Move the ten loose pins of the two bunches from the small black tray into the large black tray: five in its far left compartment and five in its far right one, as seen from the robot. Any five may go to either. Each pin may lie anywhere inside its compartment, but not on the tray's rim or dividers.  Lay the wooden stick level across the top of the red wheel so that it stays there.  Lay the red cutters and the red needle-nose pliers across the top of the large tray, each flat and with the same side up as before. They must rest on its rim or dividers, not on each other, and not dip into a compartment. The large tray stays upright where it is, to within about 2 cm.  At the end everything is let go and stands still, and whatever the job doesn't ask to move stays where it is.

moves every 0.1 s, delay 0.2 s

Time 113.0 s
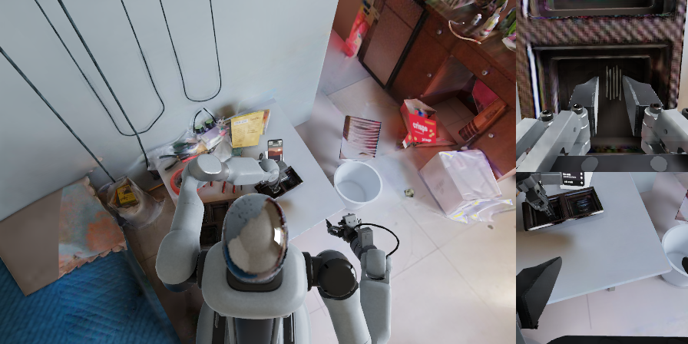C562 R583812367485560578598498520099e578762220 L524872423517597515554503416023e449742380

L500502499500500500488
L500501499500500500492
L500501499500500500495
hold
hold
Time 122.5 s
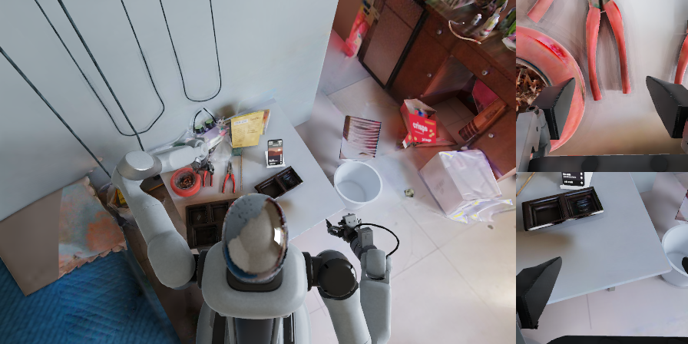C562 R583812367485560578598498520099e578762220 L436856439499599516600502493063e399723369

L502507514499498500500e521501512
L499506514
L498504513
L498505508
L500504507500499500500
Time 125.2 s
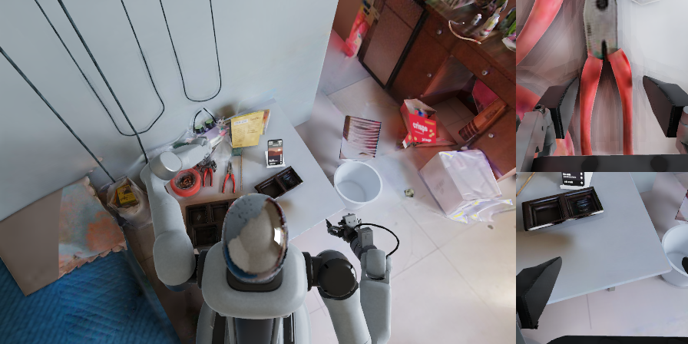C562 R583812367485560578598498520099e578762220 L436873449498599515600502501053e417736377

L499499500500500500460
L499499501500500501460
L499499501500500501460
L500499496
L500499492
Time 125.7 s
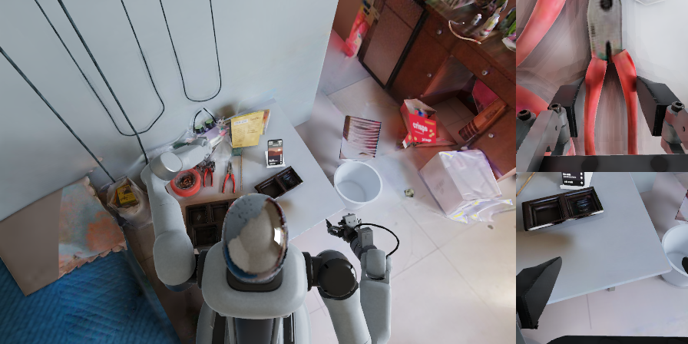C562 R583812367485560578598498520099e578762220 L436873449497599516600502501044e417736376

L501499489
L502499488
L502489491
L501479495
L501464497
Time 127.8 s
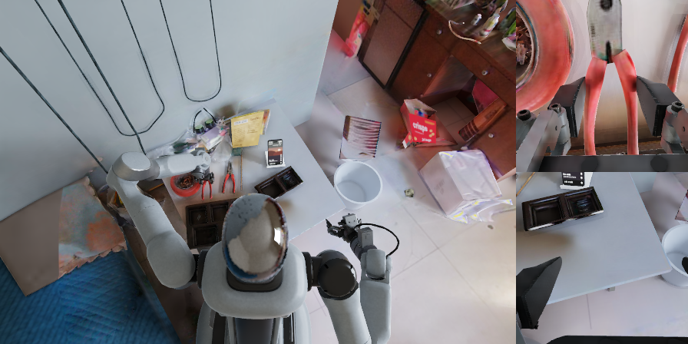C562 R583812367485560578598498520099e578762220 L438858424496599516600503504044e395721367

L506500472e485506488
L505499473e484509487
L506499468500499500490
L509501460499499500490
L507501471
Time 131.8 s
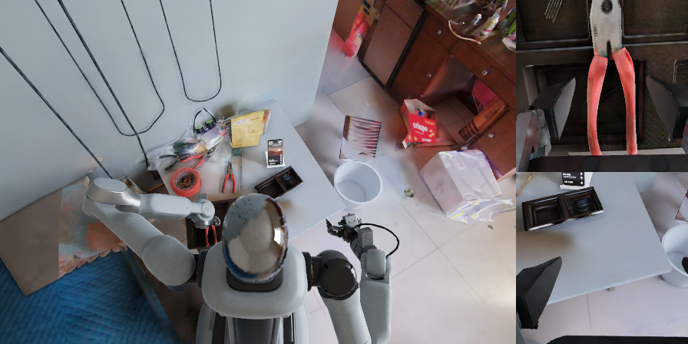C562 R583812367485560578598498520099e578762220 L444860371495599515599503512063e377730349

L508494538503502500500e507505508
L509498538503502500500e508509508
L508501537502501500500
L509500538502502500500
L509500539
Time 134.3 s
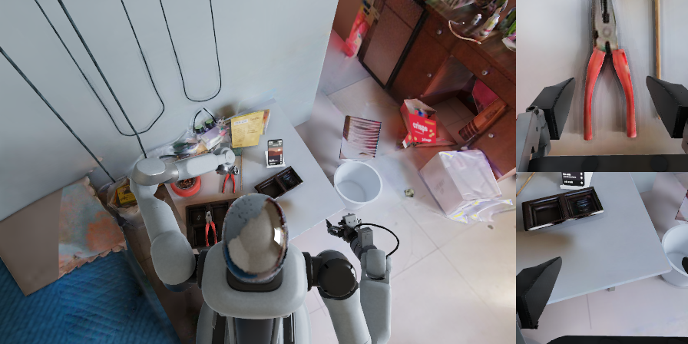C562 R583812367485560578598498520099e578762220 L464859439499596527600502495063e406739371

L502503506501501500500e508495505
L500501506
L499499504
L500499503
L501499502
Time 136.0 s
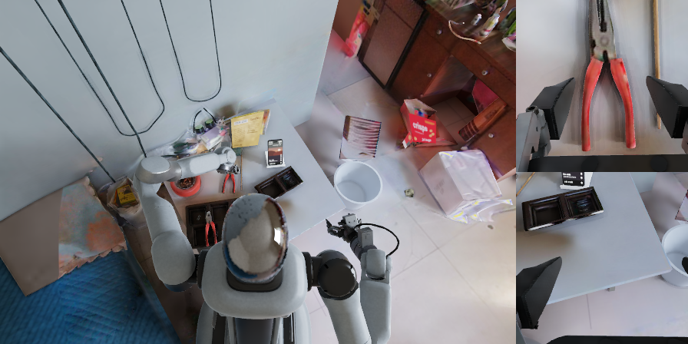C562 R583812367485560578598498520099e578762220 L465861441499596528600502495063e409738373

L497523497499498500500
L497522499
L498521499
L498514499500500501460
L498506499500500501460
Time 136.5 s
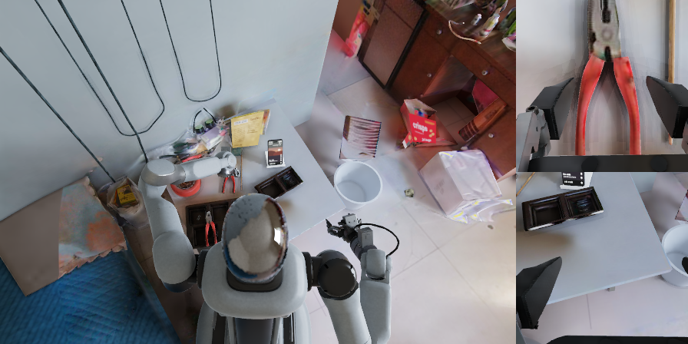C562 R583812367485560578598498520099e578762220 L465871441499596528600502497063e411743373

L499501500500500500460
L499500500500500500460
L500500499500500500460
L499501499500500500460
L499490500
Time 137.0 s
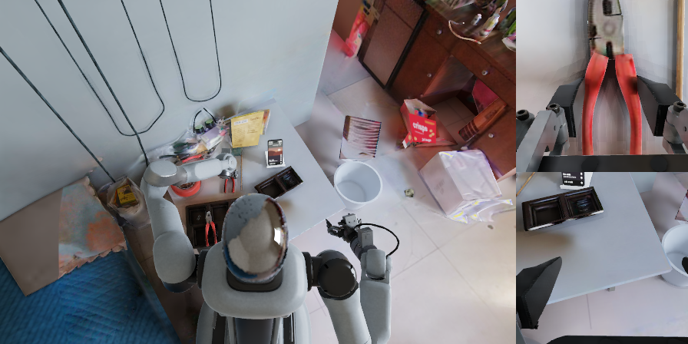C562 R583812367485560578598498520099e578762220 L465873441498596528600502497045e412745373

L499480499
L500465500
L503456500
L504471500
L504490499
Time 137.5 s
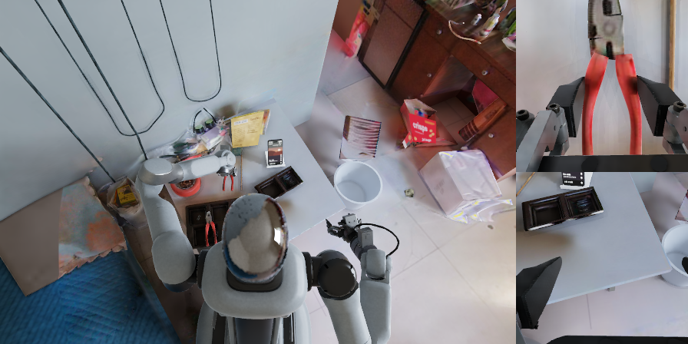C562 R583812367485560578598498520099e578762220 L463864441498596528600503498045e409740373

L500501496
L499501497
L499501498
L500501498
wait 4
L501500487
L502500475500498500490
L505500466
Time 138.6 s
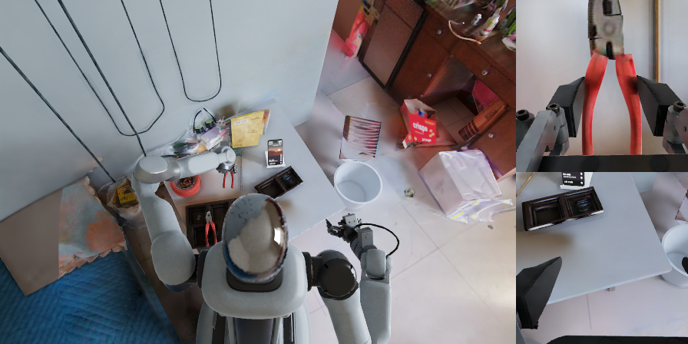C562 R583812367485560578598498520099e578762220 L464859440498596528600503498045e407737372

L508500462499499500490
L507500461499498500490
L508500461e485510488
L507500461500499499490e484513487
L508500462500498499490
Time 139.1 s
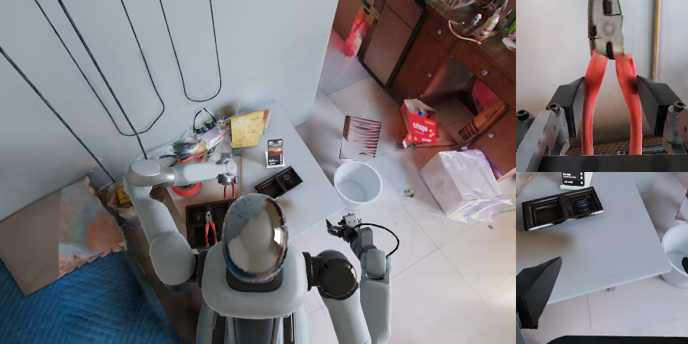C562 R583812367485560578598498520099e578762220 L465858424496596528600503502045e401737369

L508499462
L508499462500499499490
L506500462499498499490
L506500462e491513490
L506499462500499500490e492515489
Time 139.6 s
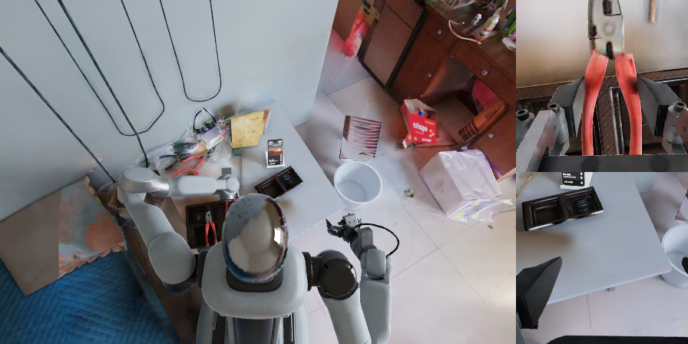C562 R583812367485560578598498520099e578762220 L468858405496596528600503506045e395741364

L507499461500498499490
L508499462499498499490
L505499465
L505500468500499500490
L504500476
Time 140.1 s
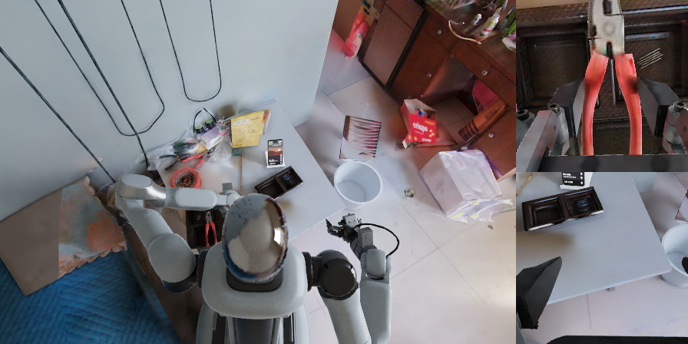C562 R583812367485560578598498520099e578762220 L470858387495596527599503510045e392746360

L503505483
L503509489
L502510490
L502509492500499500490
L502507494
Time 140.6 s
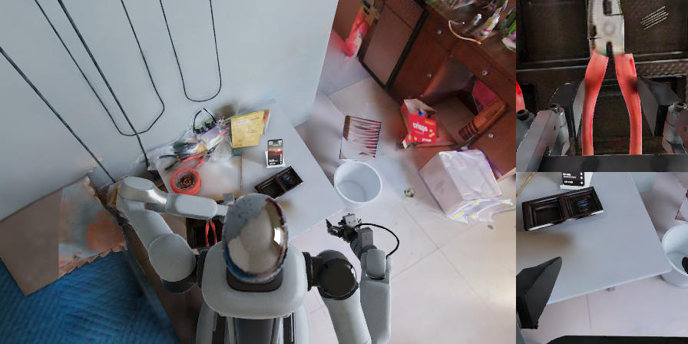C562 R583812367485560578598498520099e578762220 L471860377494596527599503511045e393749360

L501506496
L500505497
L500505497
L500505497
L500505497e504497504
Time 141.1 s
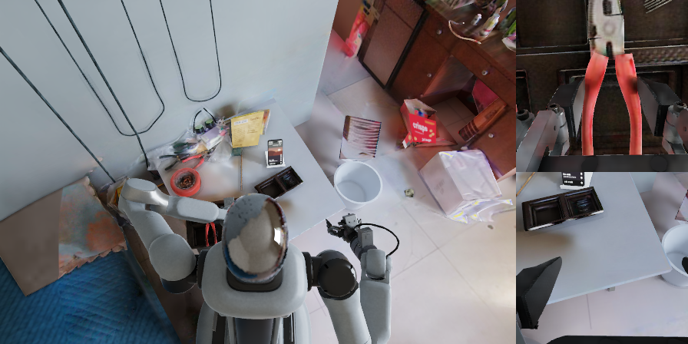C562 R583812367485560578598498520099e578762220 L471863374494596527599503512045e394752360

L501503499500500500520e504496504
L501501501500500500520
L500501501500500500517
L500500501500500500506
hold
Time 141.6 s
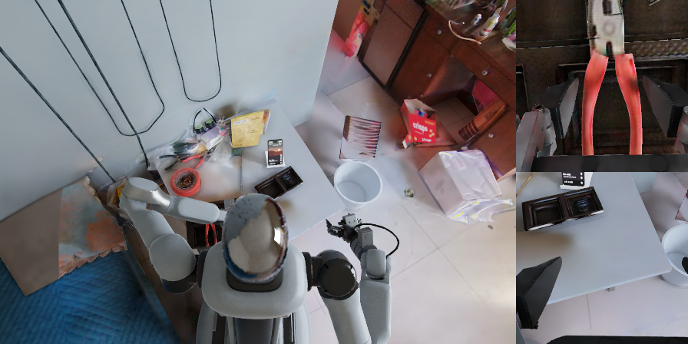C562 R583812367485560578598498520099e578762220 L471865373494596527599503512060e395751360

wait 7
L501488502
L501475504
L503477518501502499465
L504487529500502499465
L502491536500501500474
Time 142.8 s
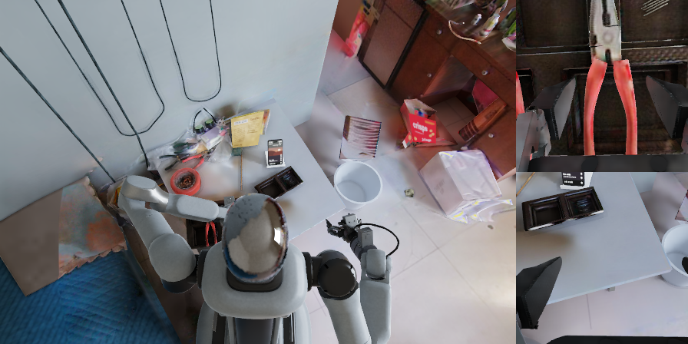C562 R583812367485560578598498520099e578762220 L472859375494596527599503512059e394749361

L501494526501500500492
L501498525
L502501530500501500500
L503499541501501500500
L501499527
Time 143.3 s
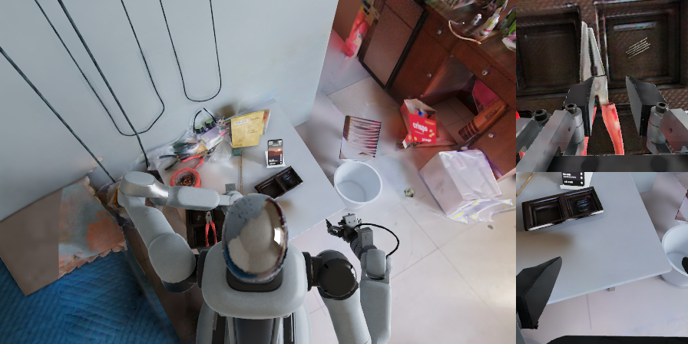C562 R583812367485560578598498520099e578762220 L473856388495596526600502509029e395745363

L500500527501501501500
L502501531
L502499540e507506503
L500499527501500500500e503507500
L500501525
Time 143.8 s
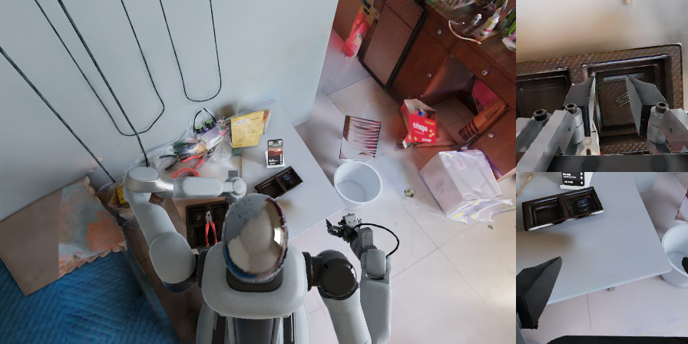C562 R583812367485560578598498520099e578762220 L475856404496596527600503506029e399743366

L502502530500501500500
L502500539500501500500
L499499528
L499500528e508507502
L502501531500501500500e511509503
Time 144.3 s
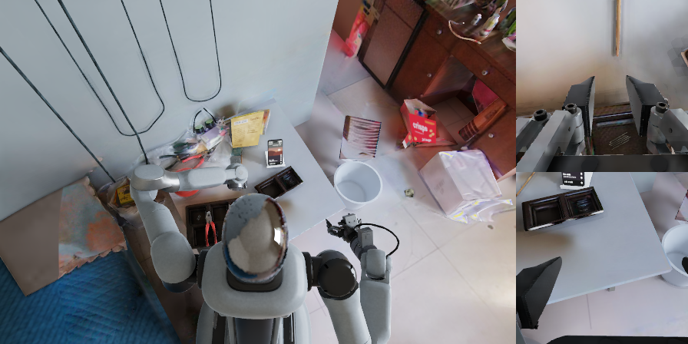C562 R583812367485560578598498520099e578762220 L477856419497596527600502504029e404745369

L502501538
L499501526
L498500526501500501500
L501500532500502500500
L501500536
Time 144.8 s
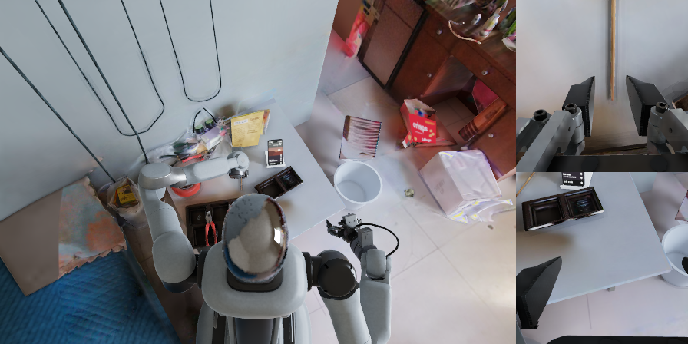C562 R583812367485560578598498520099e578762220 L478856433497596527600502503029e410747371

L497500529
L497507519
L498512513501500501500
L498514509
L498513506
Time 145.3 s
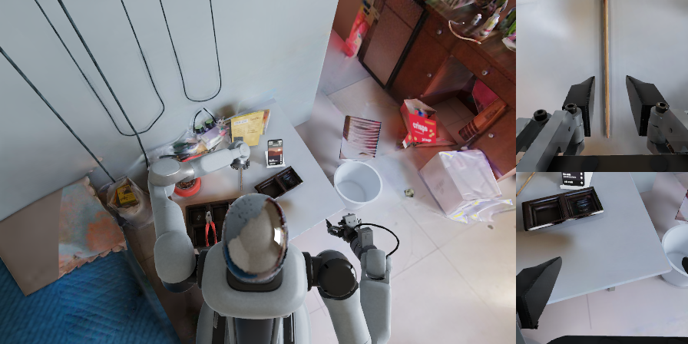C562 R583812367485560578598498520099e578762220 L480857446498596528600502501029e418747374

L498509506
L498508504
L498507503
L498507503
L498507503e506496503
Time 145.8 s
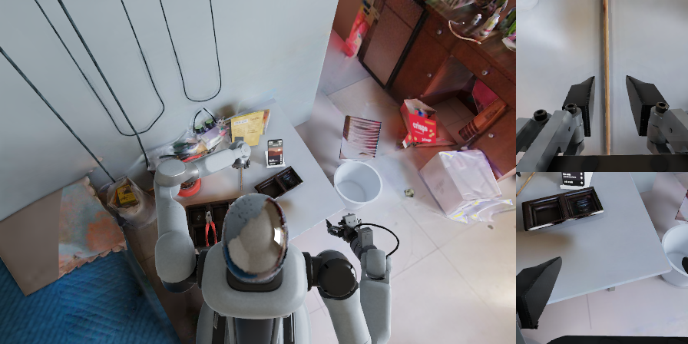C562 R583812367485560578598498520099e578762220 L480862449498596528600502501029e422749375

L499507503e507496503
L498504503
L498501502
hold
hold
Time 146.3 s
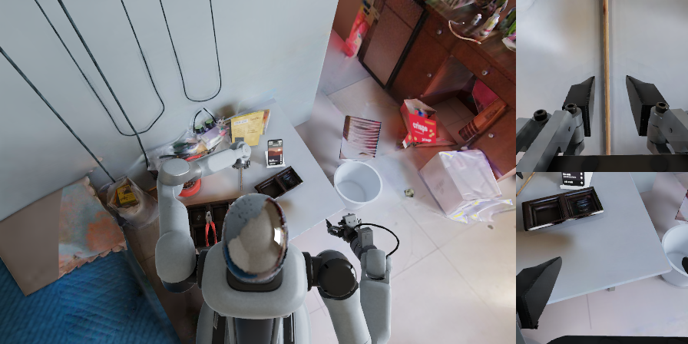C562 R583812367485560578598498520099e578762220 L480864450497596528600502501029e424749376

hold
L499503500
L499506500
L500507499
L500507499
L500506499
L499506499
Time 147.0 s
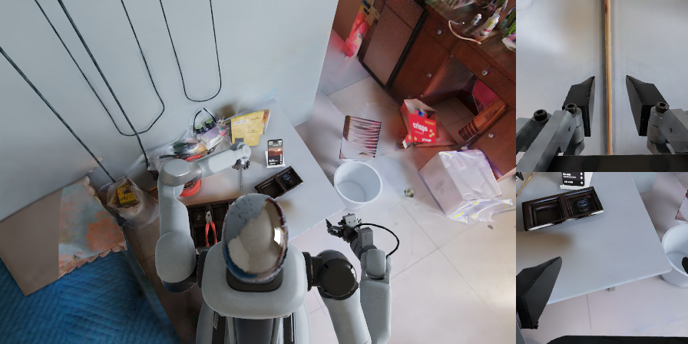C562 R583812367485560578598498520099e578762220 L480866450497596528600503501029e425750376

L500507499
L500507499
L500506499
L499506500
L500507500e505499502
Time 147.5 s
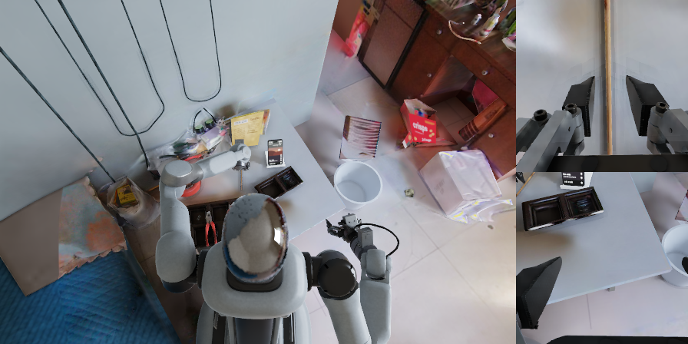C562 R583812367485560578598498520099e578762220 L480869450497596528600503501029e426751375

L500507499e504498502
L499505500
L500505501
L500505500
L500506499
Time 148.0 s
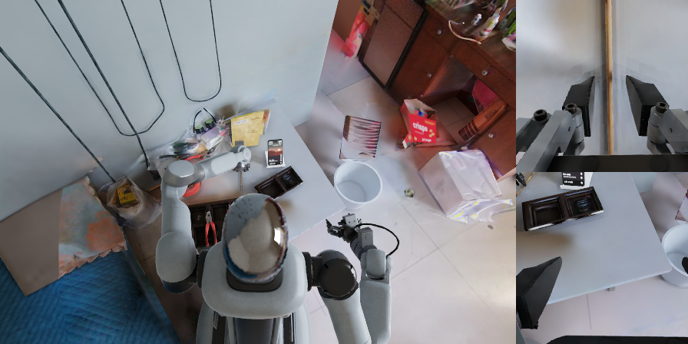C562 R583812367485560578598498520099e578762220 L480872450497596528600503501029e428751376

L499505500
L499505500
L500505499
L500506498
L500500500
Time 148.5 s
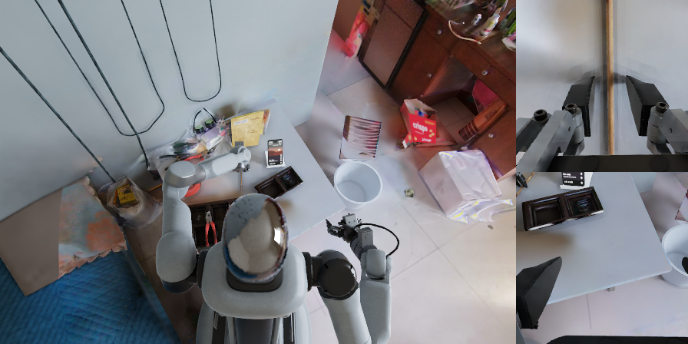C562 R583812367485560578598498520099e578762220 L479873451497596528600503501029e429752376

L500500500
hold
hold
L500502499500500500480
L501503499500500500480
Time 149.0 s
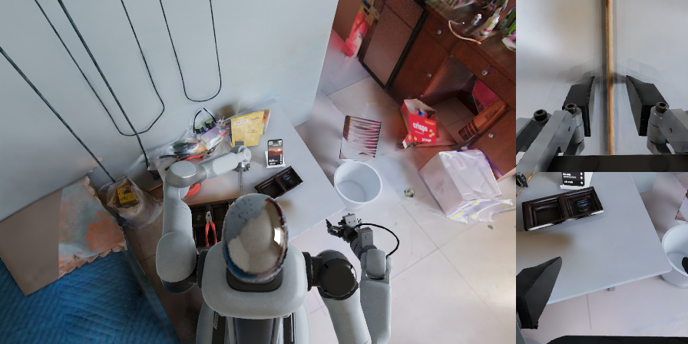C562 R583812367485560578598498520099e578762220 L479873451497596528600503501029e429752376

L501503499500500500478
L500502499500500500488
hold
hold
hold
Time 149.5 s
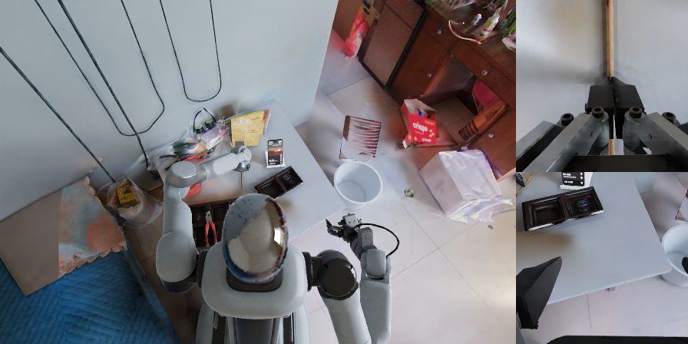C562 R583812367485560578598498520099e578762220 L480874451497596528600503501004e429752376

L500488499
L500475499
L502456501
L504445501
L505464500
L505487500e494498499
L501501496
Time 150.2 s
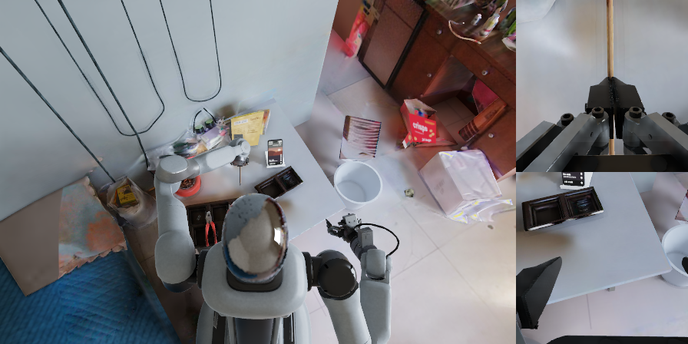C562 R583812367485560578598498520099e578762220 L479858452497596529600503502004e423744377

hold
hold
hold
hold
hold
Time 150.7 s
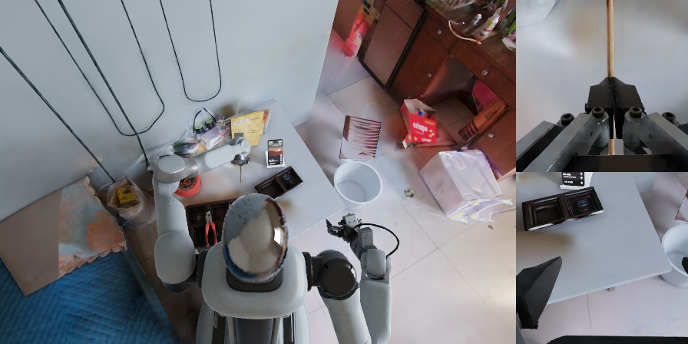C562 R583812367485560578598498520099e578762220 L480856451497596528600503501004e421744376

L488499497
L475499493
L467499491
L468499490
L469499490
L480499493
L481499493
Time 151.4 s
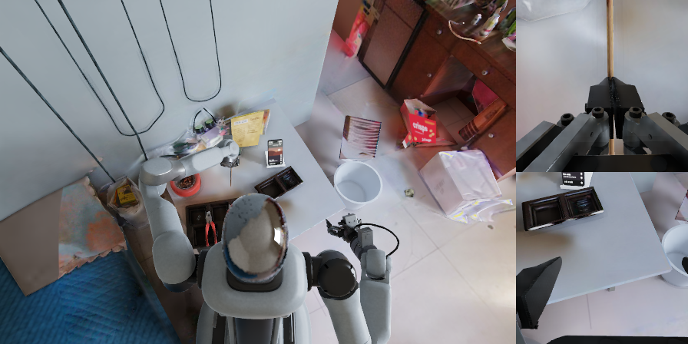C562 R583812367485560578598498520099e578762220 L465856447497596528600503501004e410742372

L475499491
L464499490
L478499493
L481499493
L475499492e483488491
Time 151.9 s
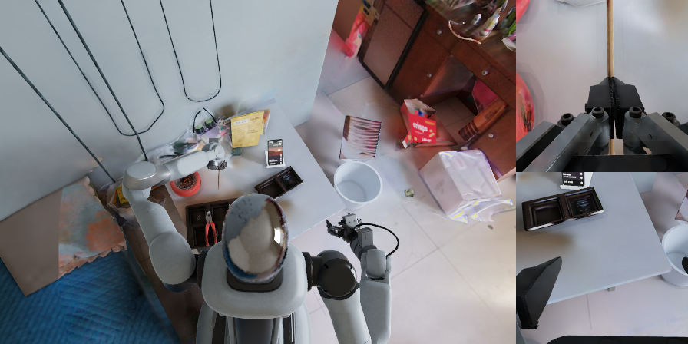C562 R583812367485560578598498520099e578762220 L451856443496596528600503502004e398739367

L463500490e480486487
L478499494
L480499494
L475499492
L463499490
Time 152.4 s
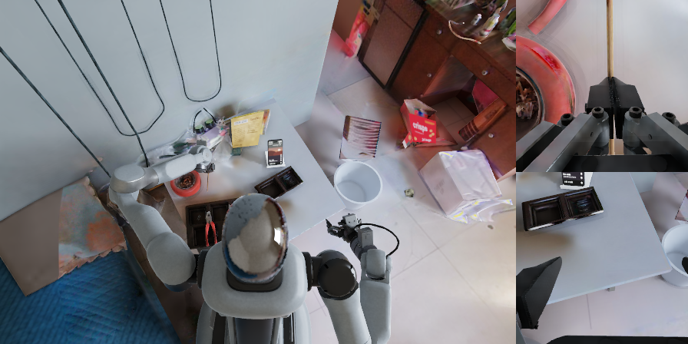C562 R583812367485560578598498520099e578762220 L438856440497596528600503501004e390735362

L478499493
L480499493
L476499492e489489490
L467500491e488488489
L477499494
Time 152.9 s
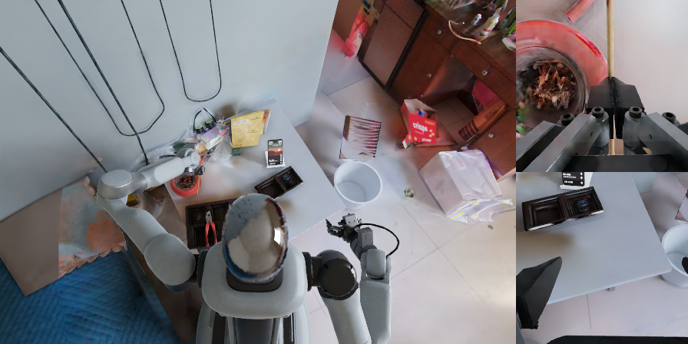C562 R583812367485560578598498520099e578762220 L425856436497596528600503501004e383733355

L484503496
L488507496
L489508497
L489507498e502495503
L491506499e503493504
